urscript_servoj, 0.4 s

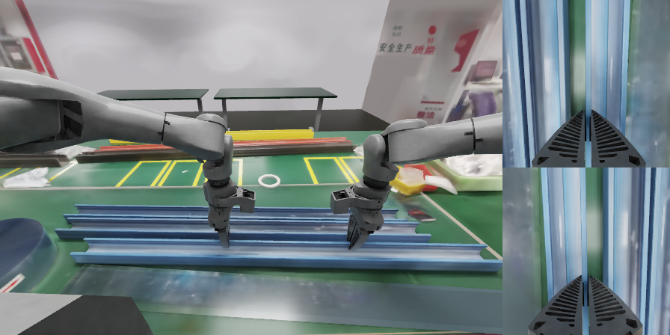R joints 19 -61 -123 -116 24 -49 55, 201 -272 40, 1 0 -100, 100 -1 1, 7. L joints -12 39 111 -111 -40 64 -44, 205 127 38, 1 0 -100, -100 1 -1, 7. Base. Camera -239 30 576, 87 3 -50, 2 -100 -1
servoj([0.3319, -1.0728, -2.1506, -2.0292, 0.4142, -0.8559, 0.9535]) # right
rq_move(240) # right
servoj([-0.2008, 0.6733, 1.9450, -1.9329, -0.7061, 1.1195, -0.7688]) # left
rq_move(241) # left
set_base([0.000, 0.000, 0.0000])

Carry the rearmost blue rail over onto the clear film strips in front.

servoj([0.3264, -1.0727, -2.1520, -2.0275, 0.4139, -0.8553, 0.9522]) # right
rq_move(255) # right
servoj([-0.2083, 0.6674, 1.9591, -1.9299, -0.7242, 1.1060, -0.7522]) # left
rq_move(255) # left
set_base([0.000, 0.000, 0.0003])
